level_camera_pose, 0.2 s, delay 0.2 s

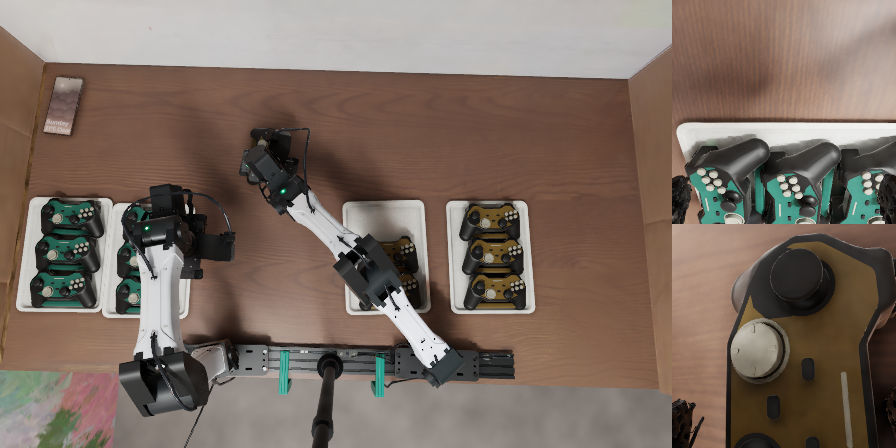R -169 1115 365, -33 73 60, 90 43 -3, 91. L -303 1002 116, -7 100 2, -3 2 -100, 92. Camera 1147, 1 99 17, 100 -1 0
R458779341467573560590543497091 L424750279493600502497502400092

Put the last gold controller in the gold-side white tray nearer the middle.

R458778343468572561590543497092
